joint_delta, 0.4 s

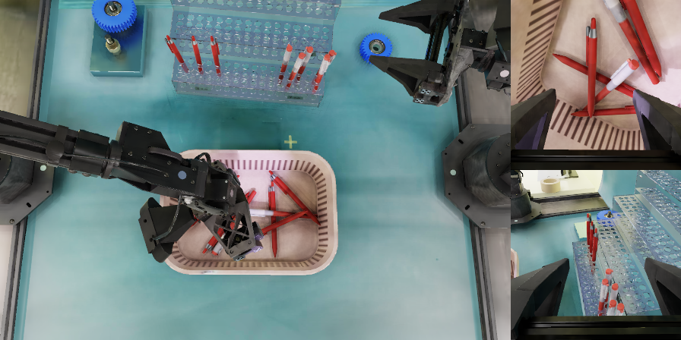R joints -45 -41 64 -65 -32 57, 145 -184 267, 28 95 -14, 96 -28 1, 63. L joints -9 14 13 -8 44 150, -97 9 91, -15 -31 -94, 88 39 -27, 62. Camera -161 6 793, 21 -2 -98, 0 -100 2

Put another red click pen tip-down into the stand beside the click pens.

R497511499514481486501 L489505506505476495502
